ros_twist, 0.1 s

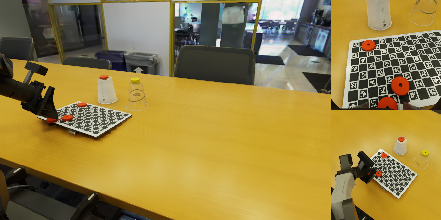R 345 254 46, 75 -18 -64, -24 -97 0, 58. Camera -82 -365 377, 83 34 -45, 38 -93 0

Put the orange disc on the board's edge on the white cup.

twist: {linear: {x: -0.004, y: -0.005, z: -0.007}, angular: {x: 0.00, y: 0.00, z: 0.00}}
gripper: {position: 0.059}
